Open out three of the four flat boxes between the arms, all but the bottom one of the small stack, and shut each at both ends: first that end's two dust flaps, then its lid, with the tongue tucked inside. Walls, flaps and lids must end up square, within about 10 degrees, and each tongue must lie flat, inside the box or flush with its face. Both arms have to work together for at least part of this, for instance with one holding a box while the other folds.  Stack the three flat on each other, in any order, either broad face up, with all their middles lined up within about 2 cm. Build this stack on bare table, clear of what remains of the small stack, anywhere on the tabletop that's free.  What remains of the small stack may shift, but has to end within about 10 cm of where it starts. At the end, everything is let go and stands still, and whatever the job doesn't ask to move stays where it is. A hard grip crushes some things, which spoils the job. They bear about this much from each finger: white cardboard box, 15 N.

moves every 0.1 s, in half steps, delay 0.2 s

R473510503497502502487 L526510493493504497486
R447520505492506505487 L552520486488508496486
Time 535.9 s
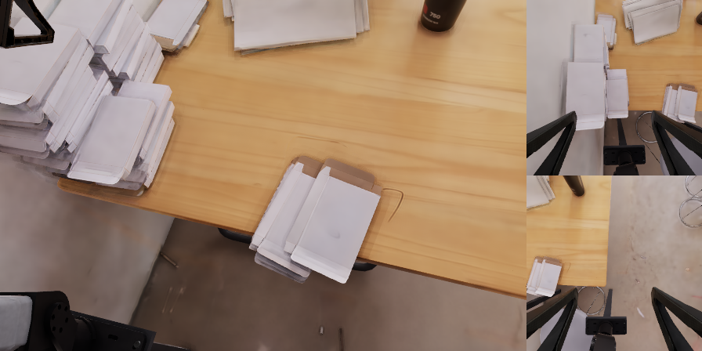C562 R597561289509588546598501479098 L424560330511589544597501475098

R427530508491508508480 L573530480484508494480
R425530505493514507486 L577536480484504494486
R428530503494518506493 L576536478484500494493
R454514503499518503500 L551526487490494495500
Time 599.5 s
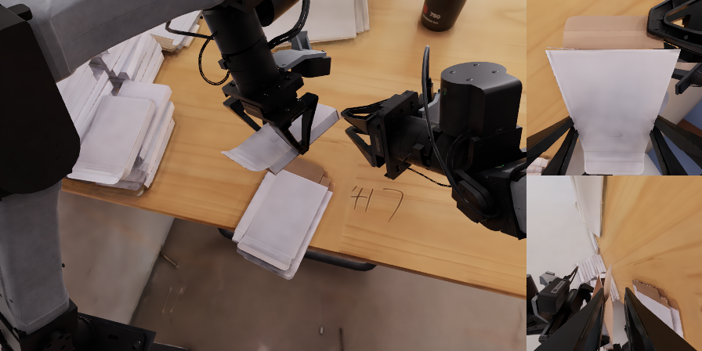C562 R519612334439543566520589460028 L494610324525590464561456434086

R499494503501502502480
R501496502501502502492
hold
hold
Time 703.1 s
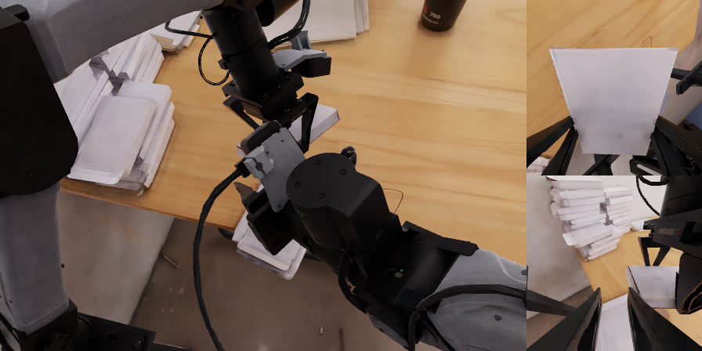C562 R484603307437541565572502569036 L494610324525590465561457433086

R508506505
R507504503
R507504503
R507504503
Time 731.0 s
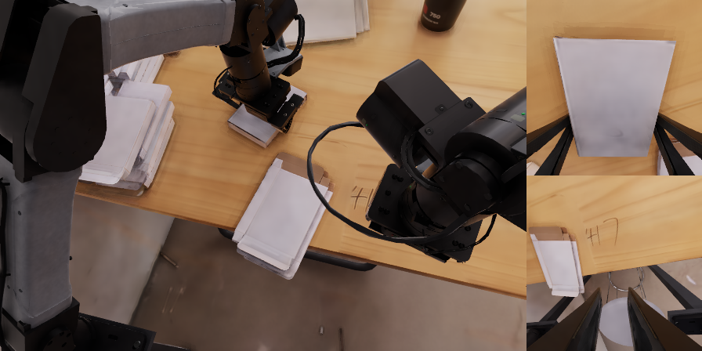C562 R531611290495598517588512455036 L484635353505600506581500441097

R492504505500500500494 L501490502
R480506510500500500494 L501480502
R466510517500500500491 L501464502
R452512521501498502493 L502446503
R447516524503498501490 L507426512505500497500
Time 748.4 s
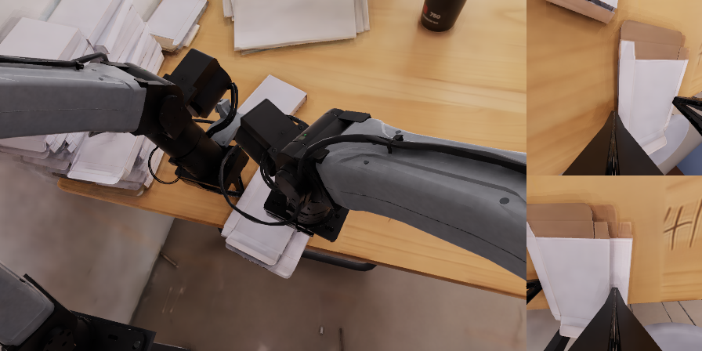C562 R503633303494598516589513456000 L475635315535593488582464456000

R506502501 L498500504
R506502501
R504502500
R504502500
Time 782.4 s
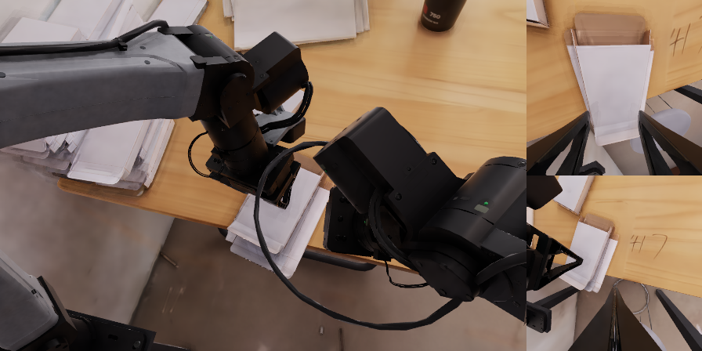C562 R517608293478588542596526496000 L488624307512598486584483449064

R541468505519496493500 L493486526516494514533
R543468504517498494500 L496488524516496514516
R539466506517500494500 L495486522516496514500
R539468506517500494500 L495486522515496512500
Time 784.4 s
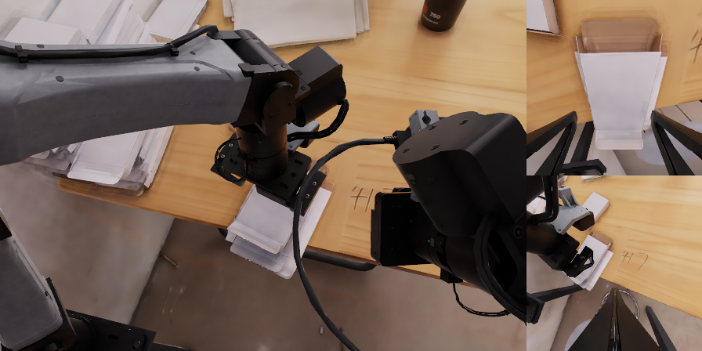C562 R525599293476580555597523510000 L488625309497600495586500449097

L502494499
hold
hold
hold
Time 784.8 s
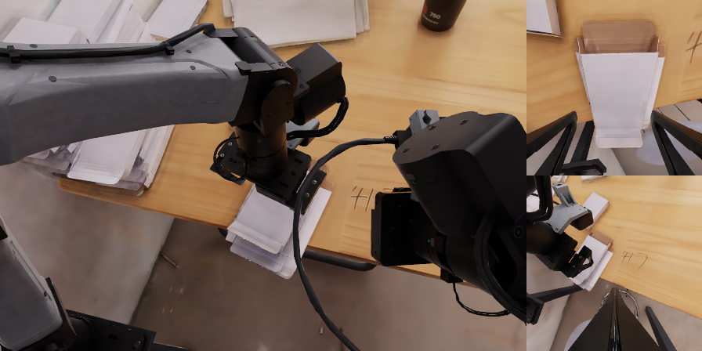C562 R525599293476580555597523510000 L488624309498600496586500449097

hold
R509478492510490501507 L502508496
R519456485520478502500 L504514495497498499500
R516456488520480502500 L503514493
R510456489521476499500 L504522491
R502468489517474497500 L505528490
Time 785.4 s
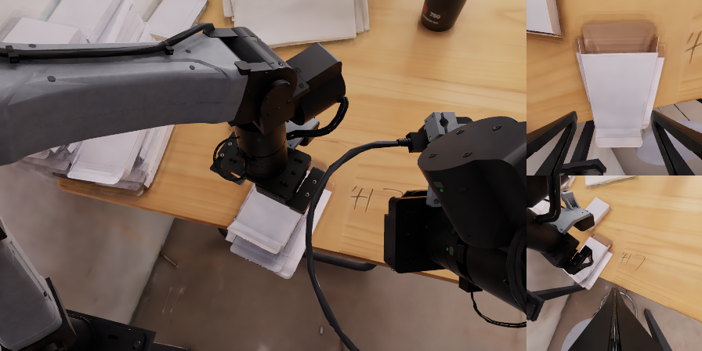C562 R527595292473576559596523514000 L488624309498600496586500450097

R504466491517474497500 L505532490497498499500
R500470493513476499500 L499534487
R497476492516474499500 L491538486493498504500
R493482493516474499500 L490540485493500504500
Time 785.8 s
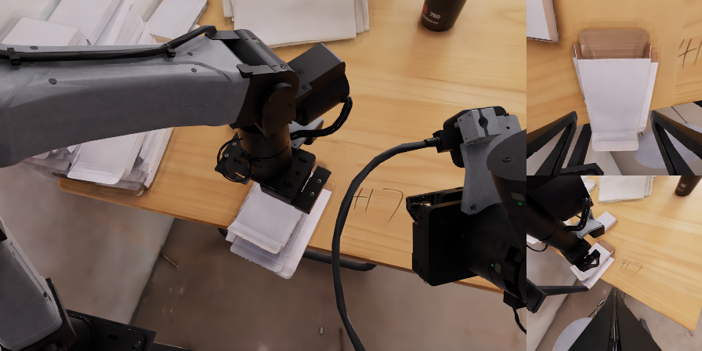C562 R530587290467569564594520526000 L490624309500600498587498450097

R491480494518474498500 L491542486493500504500
R491480496516476499500 L489542486492500505500
R491488496521472499500 L490542488493500507500
R489494498526468500500 L489546486493500507500
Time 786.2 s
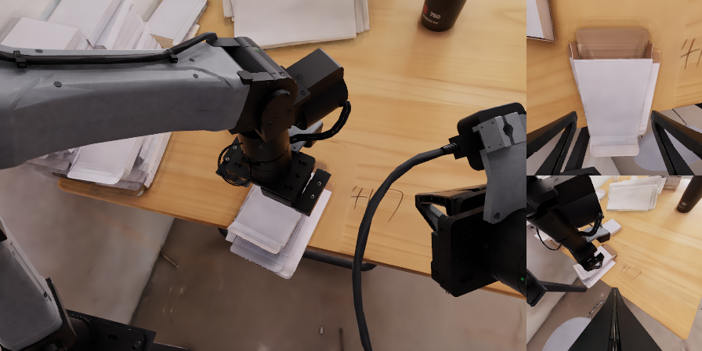C562 R530585290462565566592517535000 L490626309501600498587498450097

R488498496521470499500 L489548486493500507500
R485498495522464498500 L486548485491500508500
R483498496528460499500 L488546484491500508500
R484498494522466498500 L488544484492500510500
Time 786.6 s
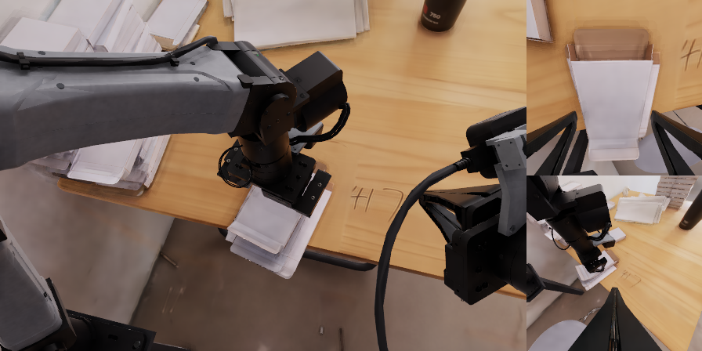C562 R531583290455556569588513546000 L491627309502600498587497450097

R484500489512474497500 L486544485492500510500
R482496495506482498500 L486544485492500510500
R486496497504488500500 L486544485492500510500
R490494499503492501500 L486544485492500510500
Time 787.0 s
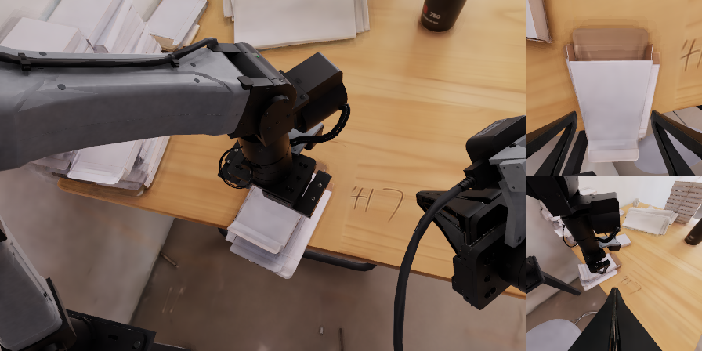C562 R530584290447550568581507558000 L491627309503600498587497450097

R490496499503494501500 L487534487493500507500
R493496500 L494518494495500503500
R496498500 L501504497
hold
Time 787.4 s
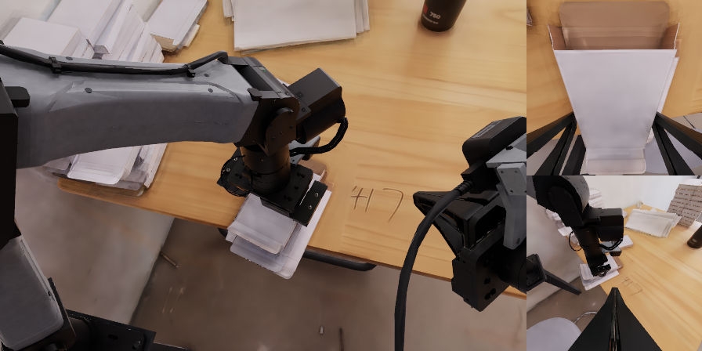C562 R529583289445549568580506560000 L489632307498600495587499450097

hold
hold
hold
hold
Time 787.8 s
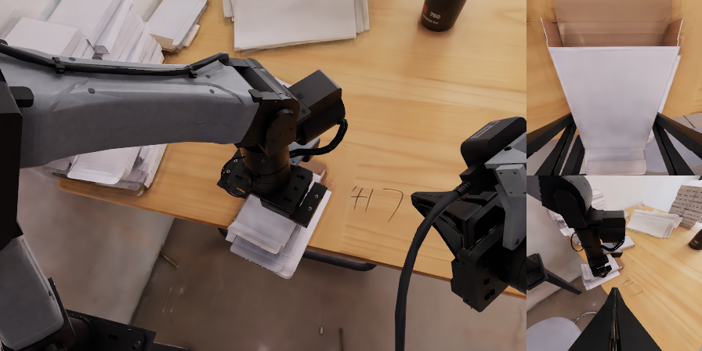C562 R529583289445549567579506561000 L489632307499600494587498450097

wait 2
L501500502500500500495
L501500502500500500495
L501498502500500500495
L502498503502500499495
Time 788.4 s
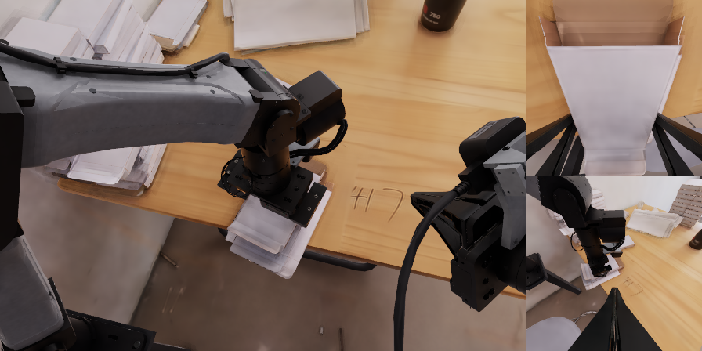C562 R529583289445549567579506561000 L489632307498600494587498450094

L502498503502500499495
L501498502502500499495
L501498502502500499495
hold
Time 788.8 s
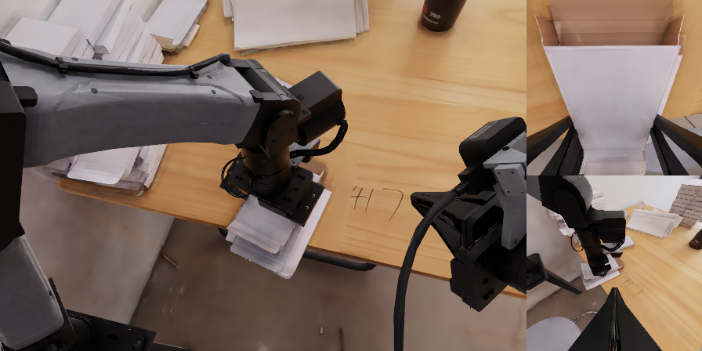C562 R529583289445549567579506561000 L489633307498600494587498450088

hold
hold
L501498502500500500507
hold
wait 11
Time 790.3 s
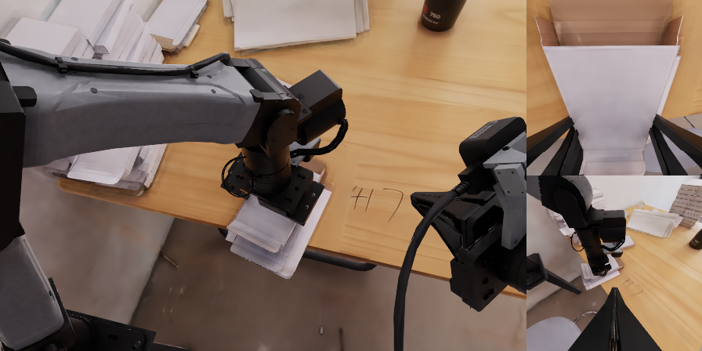C562 R529583289445549567579506561000 L489632307499600494587498450087

hold
R500492500 L497496499
R500488500503498501500 L497494499
R497482502 L500478500
R494480506503496501500 L500462500
R489486512504494500514 L503452501497512492500
R484498515504494500508 L505450504495524482500
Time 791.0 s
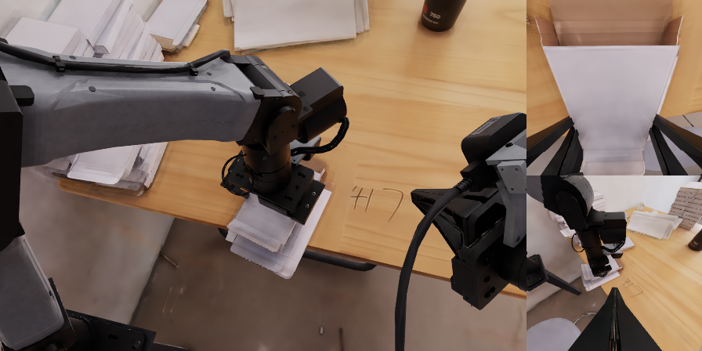C562 R528582290444548568579506561000 L489631307498600493587499450087

R482506516503494498505 L508436505491536475500
R481514515502494499500 L507420512491540470500
R482516513501494497508 L514414522491544468500
R481518512502494499506 L518416524492546465500
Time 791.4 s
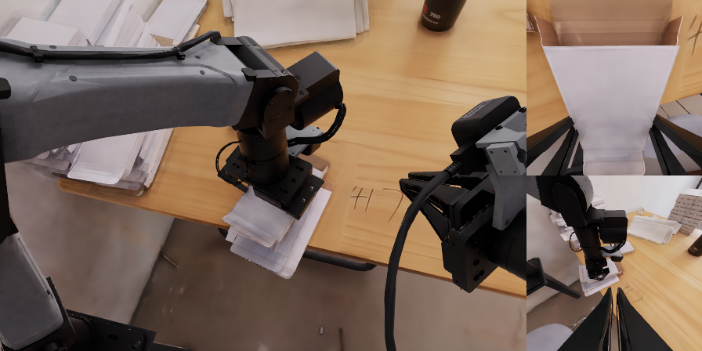C562 R526581294444546568579505561011 L489625308502599487580491441087

R480524510501492497509 L519428533490548466500
R479528508501492497506 L520438539490548466500
R480536506498492494509 L523458547489550467500
R479540504497490495506 L521480548486550471500
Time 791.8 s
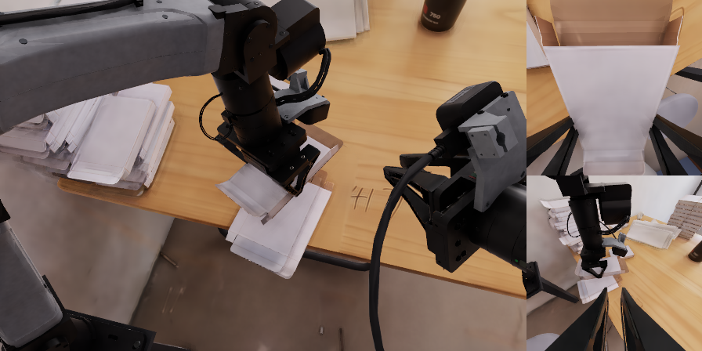C562 R524580298443543570579504562020 L491614314512598482567478429087

R479544504497492495509 L520494539485550472500
R481546503497492495506 L519496530485550469500
R479550501496490493509 L516496514501582461500
R482552502496492493506 L511496502519612452500
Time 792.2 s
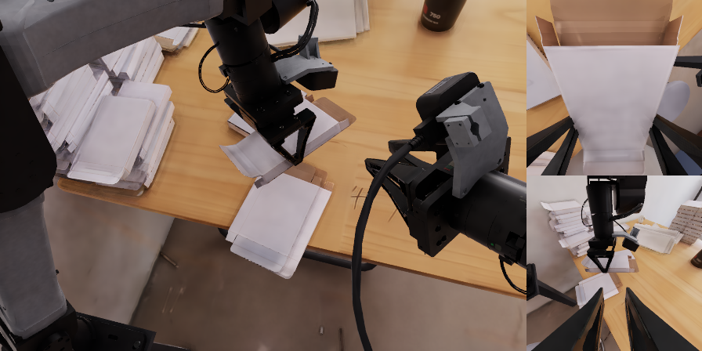C562 R520581301441540570577503563033 L494610324520593470545464418087

R481550500496490493508 L508496495531636447500
R481550500494490494506 L506496494538648445500
R483546496496490493500 L502498496541652445500
R484544494496490493500 L502500496543654444500
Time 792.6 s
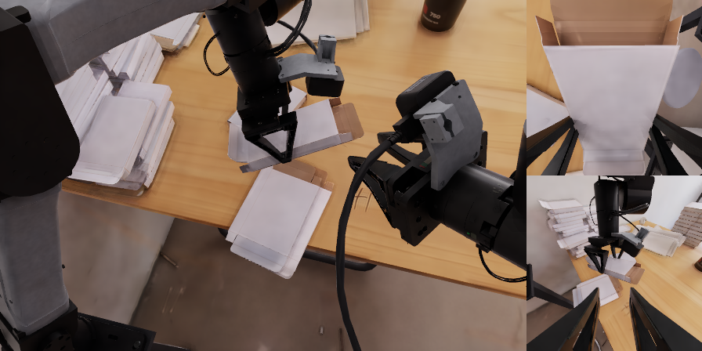C562 R518583304440540570576501565042 L495610325522592468495469405087

R485542495492492491500 L502500496530612457500
R483544496485492488500 L502500496516570473500
R483536499485494488500 L501500494505536485500
R486514500492494491500 L502500496501518490500
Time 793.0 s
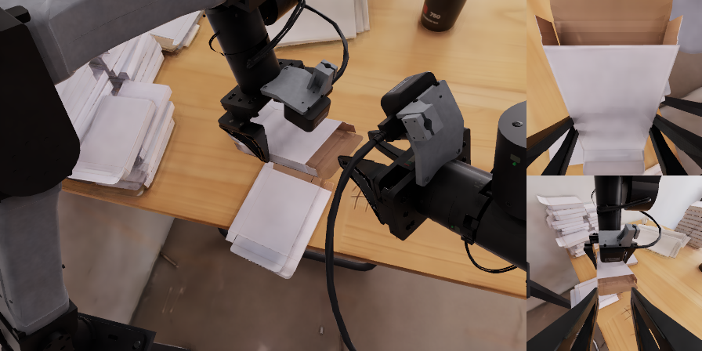C562 R516587306440542568575501566044 L497610326523593471433493426087

R485500502496496493500 L502500496498510494500
R486504504495496492500 L502500496497506495500
R485510507492496491500
R487510506492496491500
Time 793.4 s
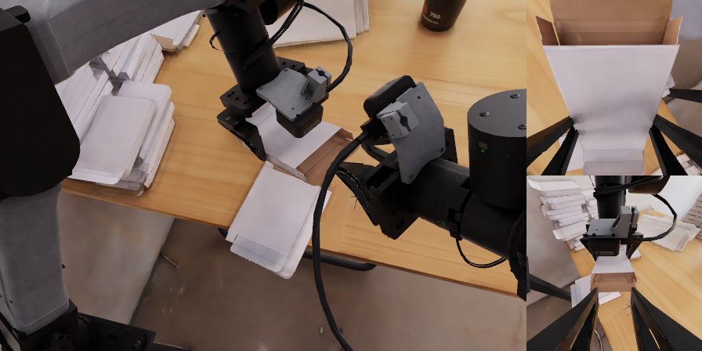C562 R514590307441548565574502567044 L497610326523593471425498434087

R490508504496498493500
R493504500498498494500
R495504496
R498504497
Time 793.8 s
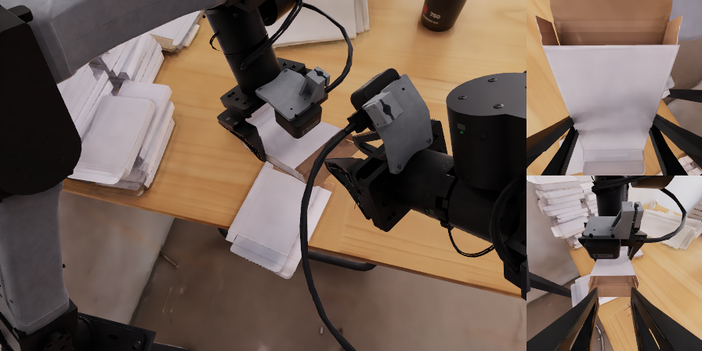C562 R513591308442552562574502567044 L497610325524592469424498435087

R498506497
R498506497
R498504497
hold
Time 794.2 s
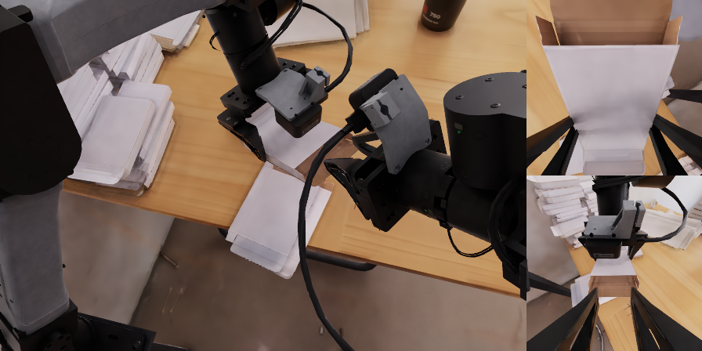C562 R513591308442553562574502567044 L497610325524592469424498435087

hold
hold
hold
R491504508
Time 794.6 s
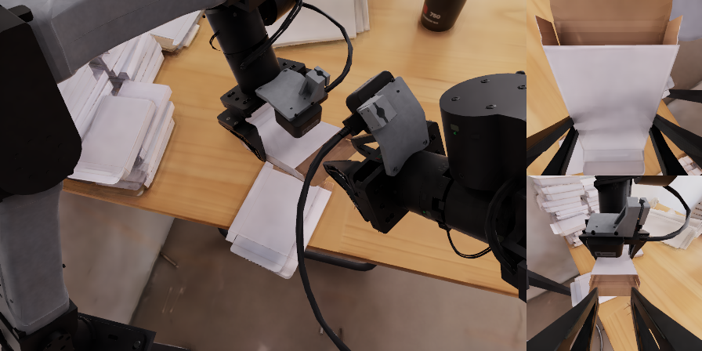C562 R513591308442554562574501568044 L497610325524592469424498435087

R484508515498502501500
R481514522
R480514525
R489516516
R495518508
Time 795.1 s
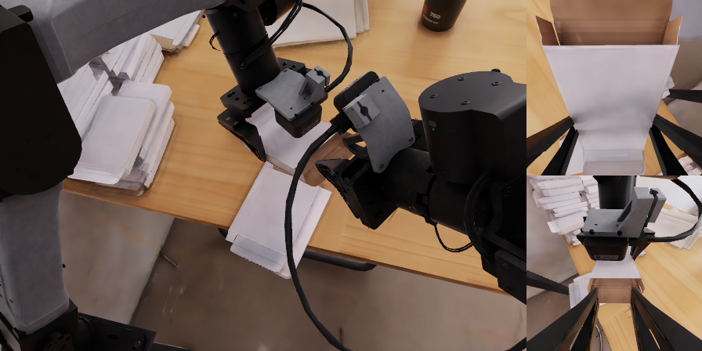C562 R510594310443555561573500568044 L497610325524592469424498435087

R503522498
R510536489
R514548481493502500500
R518552477490502499500
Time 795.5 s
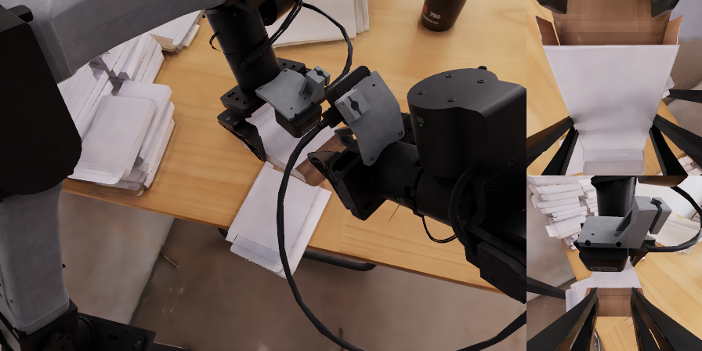C562 R508593312442551563573499568044 L497610325524592469424498435087

R519536478493502500500
R519522478
R515502483497502502540
R511488488497502502540
